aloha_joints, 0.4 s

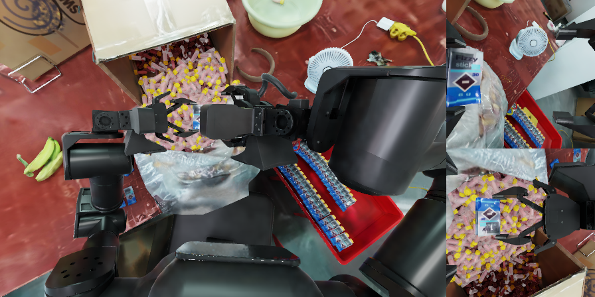R joints -94 -42 61 -133 -81 76 9, 368 7 336, 35 55 -76, 91 0 42, 92. L joints -11 27 -4 -139 -9 40 -85, 395 89 259, 24 -84 -48, -92 -4 -40, 67. Camera 203 6 752, 20 0 -98, 2 -100 0
[-0.190, 0.479, -0.076, -2.418, -0.155, 0.704, -1.480, 0.64, -1.635, -0.732, 1.072, -2.321, -1.415, 1.333, 0.155, 0.88]

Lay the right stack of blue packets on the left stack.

[0.053, 0.441, 0.248, -2.383, -0.074, 0.672, -1.505, 0.53, -1.635, -0.731, 1.071, -2.320, -1.415, 1.333, 0.154, 0.88]
